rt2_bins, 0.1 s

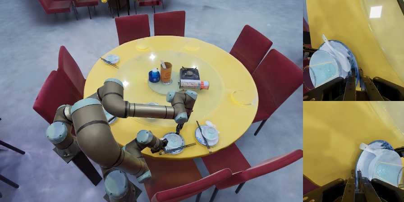R 368 -288 30, 42 -18 -89, 81 -37 45, 7. L 522 -307 27, -50 -6 -87, 86 12 -50, 9. Camera -96 -548 1127, 52 40 -76, 59 -80 -1

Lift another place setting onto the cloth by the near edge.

0 128 128 128 128 128 128 254 128 128 128 128 128 128 255
